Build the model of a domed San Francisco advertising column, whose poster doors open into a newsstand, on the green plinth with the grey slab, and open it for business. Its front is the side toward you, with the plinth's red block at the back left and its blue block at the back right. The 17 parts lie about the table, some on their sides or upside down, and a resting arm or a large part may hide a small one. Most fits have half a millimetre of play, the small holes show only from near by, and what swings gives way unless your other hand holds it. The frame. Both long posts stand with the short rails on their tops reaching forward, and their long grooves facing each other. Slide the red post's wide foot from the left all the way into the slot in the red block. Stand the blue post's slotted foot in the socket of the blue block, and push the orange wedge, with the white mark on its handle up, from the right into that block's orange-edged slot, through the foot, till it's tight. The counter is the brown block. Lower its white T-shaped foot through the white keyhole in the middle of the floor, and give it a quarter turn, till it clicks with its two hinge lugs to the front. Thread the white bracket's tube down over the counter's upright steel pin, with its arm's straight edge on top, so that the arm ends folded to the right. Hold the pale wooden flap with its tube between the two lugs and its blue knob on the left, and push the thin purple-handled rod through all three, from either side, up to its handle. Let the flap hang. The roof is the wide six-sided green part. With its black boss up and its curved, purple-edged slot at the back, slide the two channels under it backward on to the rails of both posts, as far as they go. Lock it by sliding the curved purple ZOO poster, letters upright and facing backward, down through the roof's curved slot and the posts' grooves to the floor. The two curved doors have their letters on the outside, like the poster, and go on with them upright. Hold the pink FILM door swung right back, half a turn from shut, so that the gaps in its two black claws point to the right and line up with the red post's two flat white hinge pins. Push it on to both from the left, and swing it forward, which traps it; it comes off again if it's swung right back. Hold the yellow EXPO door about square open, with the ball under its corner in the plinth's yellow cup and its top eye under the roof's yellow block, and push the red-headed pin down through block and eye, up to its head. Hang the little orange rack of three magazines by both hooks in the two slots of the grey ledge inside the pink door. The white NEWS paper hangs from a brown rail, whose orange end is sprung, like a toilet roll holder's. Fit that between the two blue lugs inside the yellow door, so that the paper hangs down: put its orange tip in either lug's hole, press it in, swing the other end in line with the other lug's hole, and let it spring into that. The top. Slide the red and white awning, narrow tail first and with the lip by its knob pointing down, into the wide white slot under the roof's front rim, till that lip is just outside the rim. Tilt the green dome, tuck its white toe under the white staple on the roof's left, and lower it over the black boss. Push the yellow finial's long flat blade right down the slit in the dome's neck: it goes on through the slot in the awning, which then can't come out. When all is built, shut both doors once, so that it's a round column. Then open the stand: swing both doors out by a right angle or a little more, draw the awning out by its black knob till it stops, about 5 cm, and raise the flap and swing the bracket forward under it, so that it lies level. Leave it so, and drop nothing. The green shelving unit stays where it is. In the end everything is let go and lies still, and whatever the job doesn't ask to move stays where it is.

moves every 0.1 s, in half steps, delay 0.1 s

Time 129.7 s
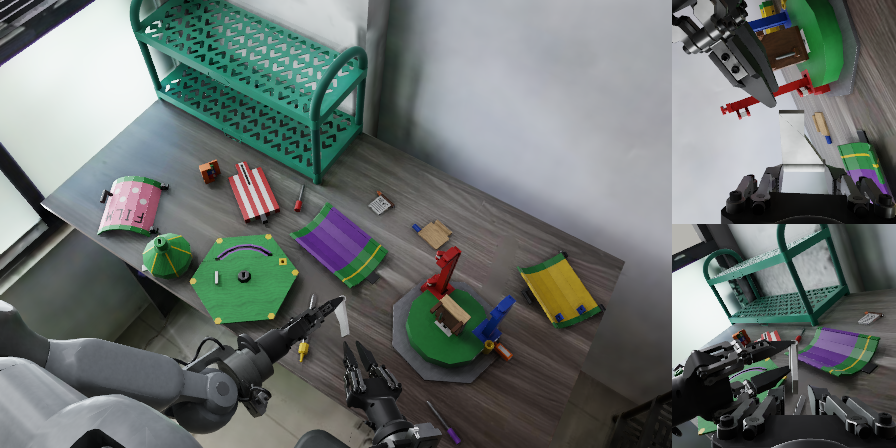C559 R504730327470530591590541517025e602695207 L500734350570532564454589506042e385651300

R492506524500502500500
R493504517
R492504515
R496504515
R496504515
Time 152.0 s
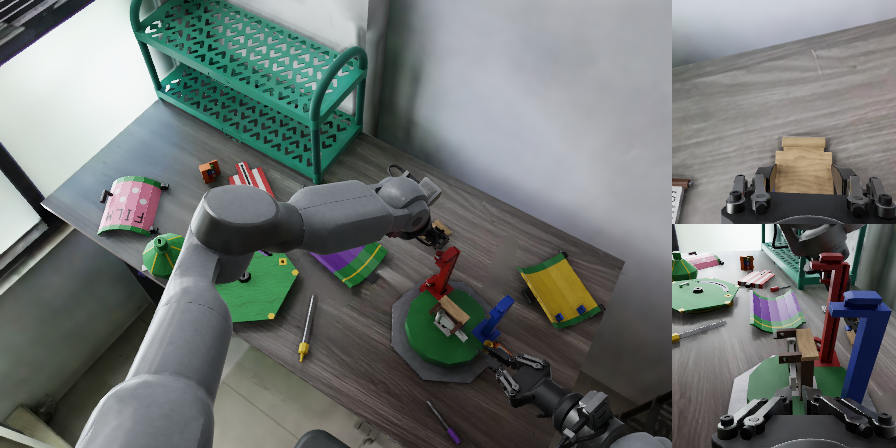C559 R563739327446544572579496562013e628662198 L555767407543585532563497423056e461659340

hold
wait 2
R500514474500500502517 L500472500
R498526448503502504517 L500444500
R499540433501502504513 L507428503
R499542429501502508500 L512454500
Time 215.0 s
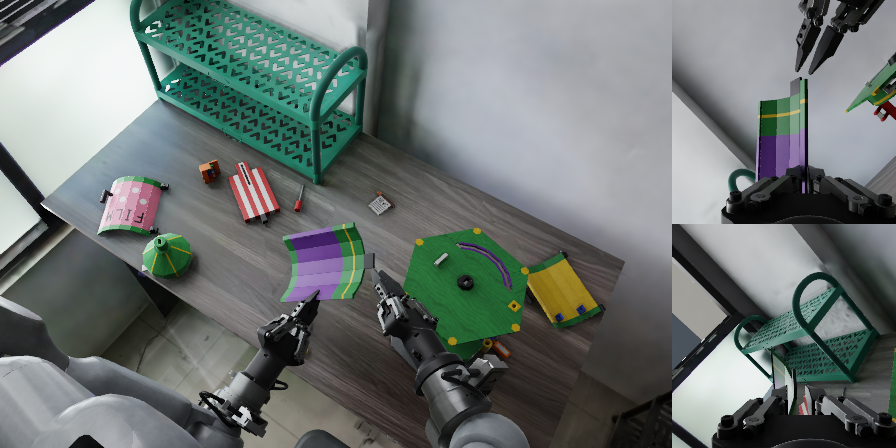C559 R514692344463517591572567517019e603695208 L493711346560490580558574466007e388657303

R490502516
R492502513
R494504513
R494504515
R492502515
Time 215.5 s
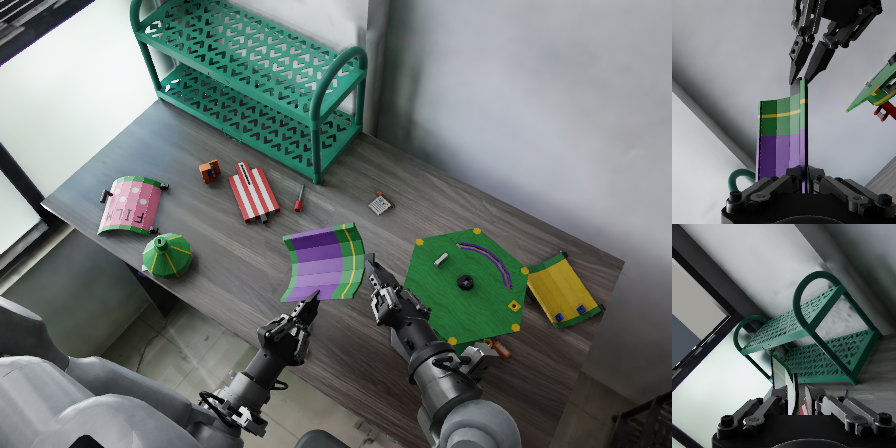C559 R512692348463517591573567516019e600696212 L493711346560490580558574466007e388657303

R494500511
R497500505
hold
hold
hold
R500500500498500500480
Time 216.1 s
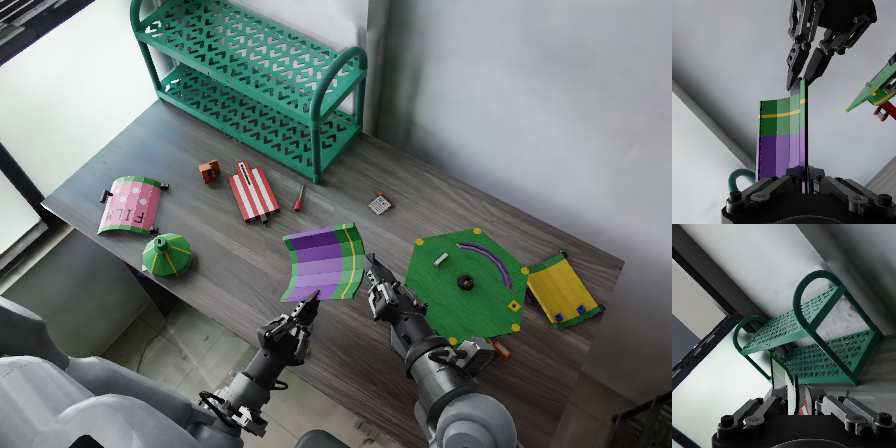C559 R511693349463517591573567517019e599697214 L493711346560490580558574466007e388657303

R500500500498500500480
R500498502500500500489
hold
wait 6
L500500498500500500514
L500500498500500500511
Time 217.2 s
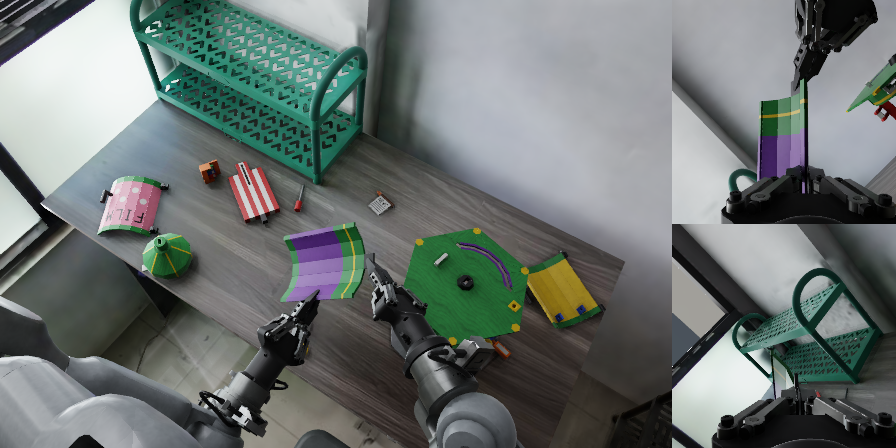C559 R511693349463518591573567516004e599696214 L493711346559490580558574466008e388657303

L500500498500500500509
hold
hold
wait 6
L484504476
L468508451
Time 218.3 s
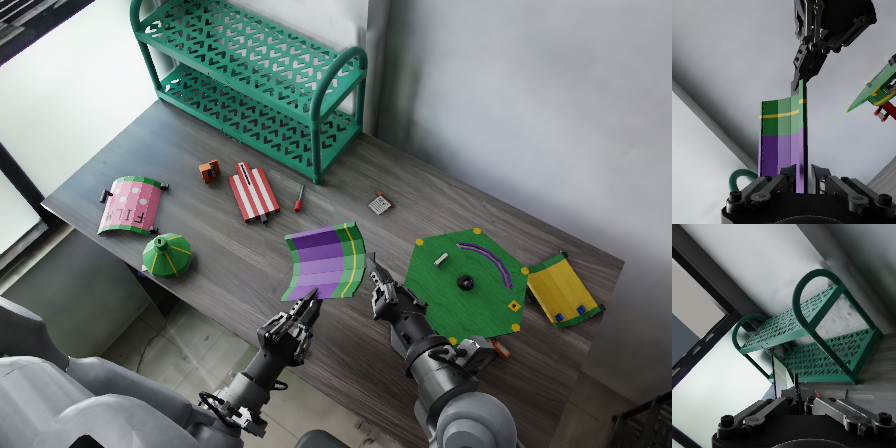C559 R511693349463518591573567516004e599696214 L492710344559489580558574467017e388657302

L476512461
L513506478487502496500e489502480
L542496481478506489500e490506477
R511472502499498496497 L555492487476506488500
R521446503499494492497 L557490501478504489500
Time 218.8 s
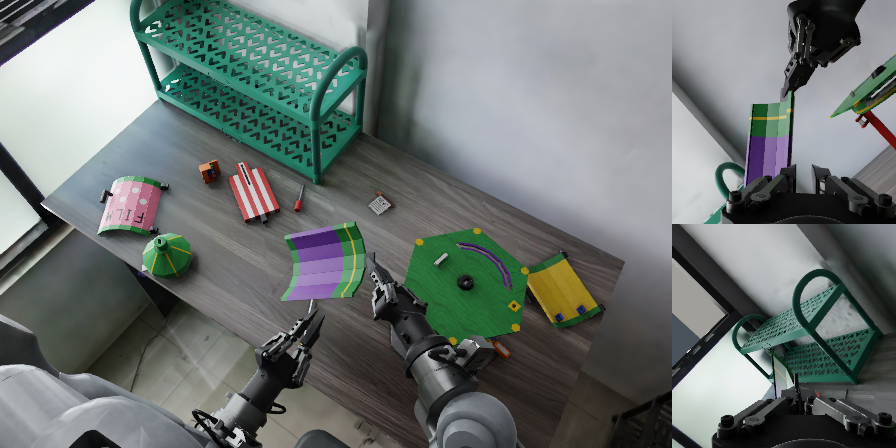C559 R511692349462520590573566516004e600695215 L495713336562497579560567456017e387658299

R532422509502494489497 L559486505480504487500
R524450508503498491497 L537486506489504492500
R521450507503496491497 L537490506489504492500e498510488
R523446504498492490497 L548494506483504493500e500516488
R534424511502494489497e525468526 L556488505480504489500
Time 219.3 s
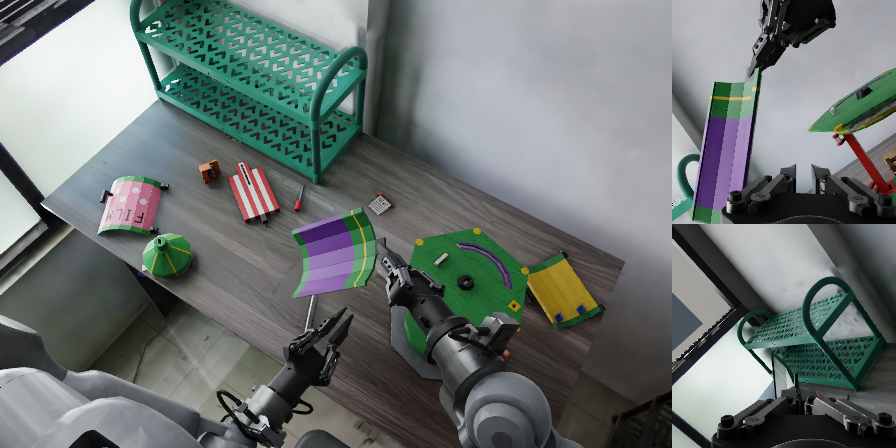C559 R515680350459522588576562520004e605691220 L506712337564504576562556445017e387660298

R526450508503498493497e515480518 L535488504489504492500
R521452507501498494497 L537488506489504492500
R525446506498494490497 L549494504482504491500
R532422511502494488497 L562484506480504489500
R526448508503498491497e538446520 L537488506489504494500
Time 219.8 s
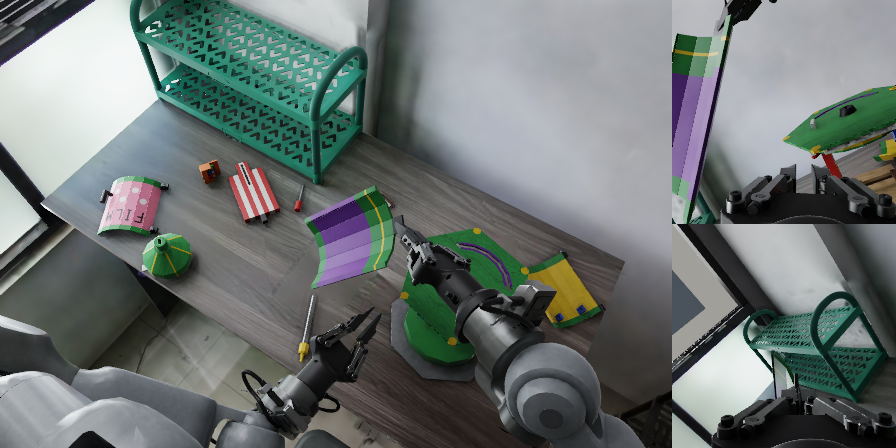C559 R521664351456526586580555524004e611681226 L519711337568513572563539433017e390665298

R526452508503496491497e543434517 L537484506491504491500
R532452507500490486497 L550492506482504491500
R545432513501492484497 L560484509480506489500
R534452511502496489497e538428510 L535486506489504494500
R538466512502492486497e543416501 L542486507487504492500e515528492
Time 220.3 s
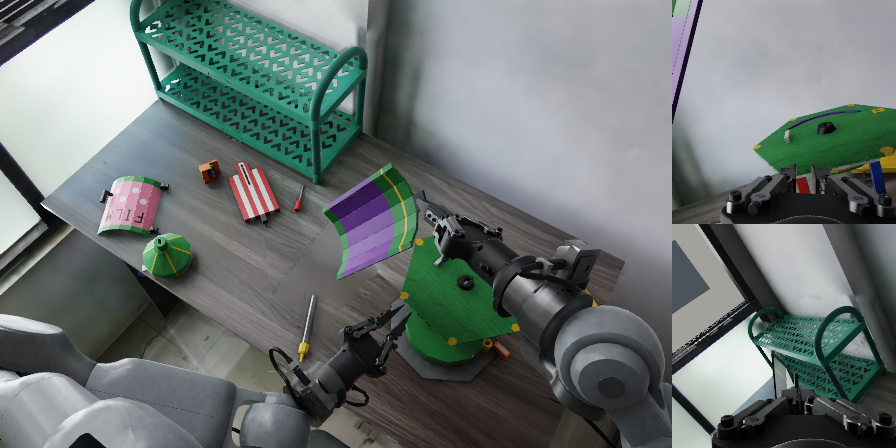C559 R526652352452529583582549530004e619668231 L529709338572517568563527427017e394671299

R550480510498486476497 L561492504478506489500e527544492
R557472517501492480497 L554486508482502489500
R553482516501490480497e529420493 L556486509482504489500
R553494512498484476497e538378484 L566490508476506488500
R559498515498490478497 L555486511482504491500
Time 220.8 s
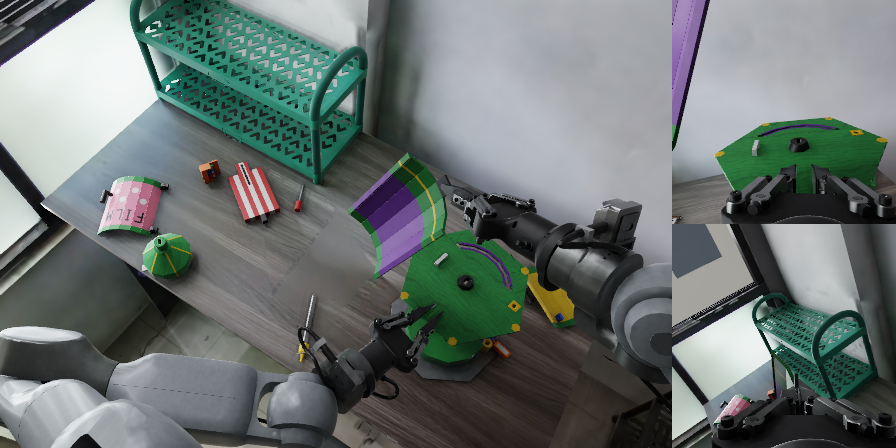C559 R534648353446537576584536542004e627649231 L543708338576523560561507421017e399678298

R570502517500490474497 L526490510495502495500
R569512513499484470497e514368484 L505496507
R588518520499484468497 L499500506
R590522520499484468497 L501498504
R563518516499492480497e496440499 L499498504
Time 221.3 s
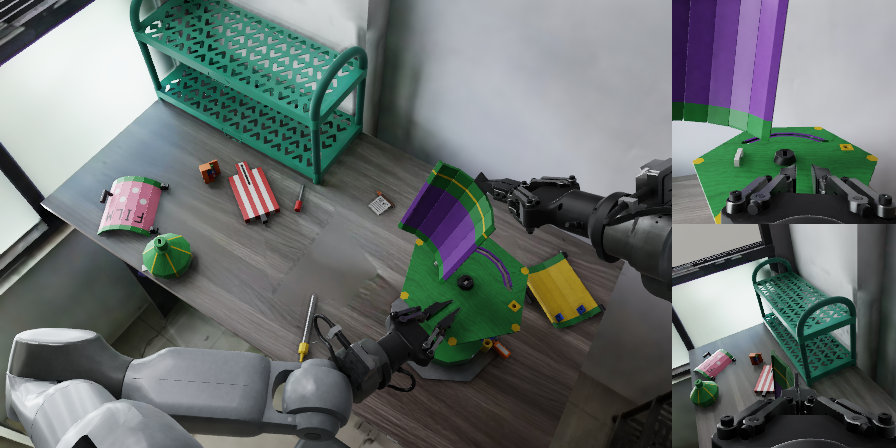C559 R551652356446552566581514556004e631622228 L548707339578524558559501420017e403682299

R549516512499492484497 L499498504
R544522509499490482497 L499498504
R549522512499492484497 L501498504
R536516510500494488497e489450506 L501498504
R526510508499498492497e488444502 L501498504
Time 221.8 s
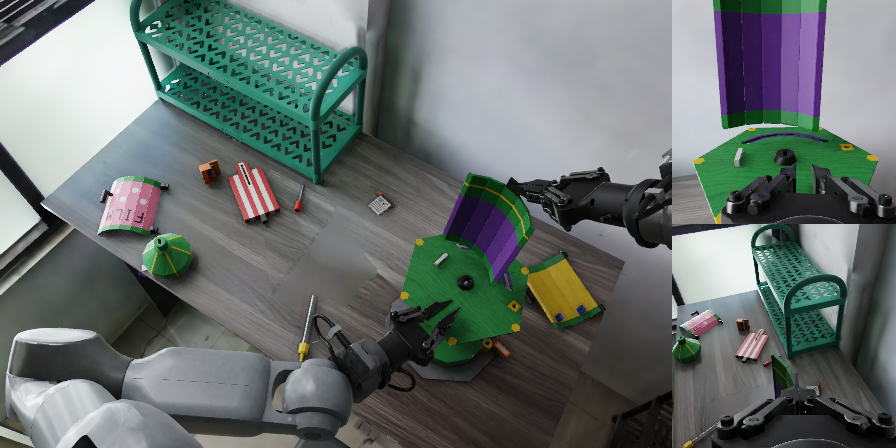C559 R560656358447558562578504563004e630613229 L548707339578524558559501420017e403682299

R521512505499498494497
R515514506
R515518506499500496497e492474503
R513516504e488464504
R515512504
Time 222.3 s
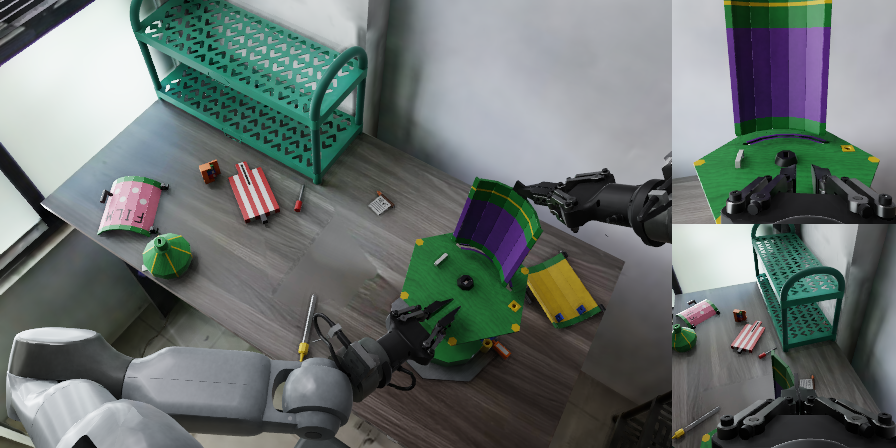C559 R563659359447560561576502564004e628606229 L548707339578523558560501420017e403682299

R515514504499500496497
R513514504
R509508505e493480505
R505504503e492480503
R506500501
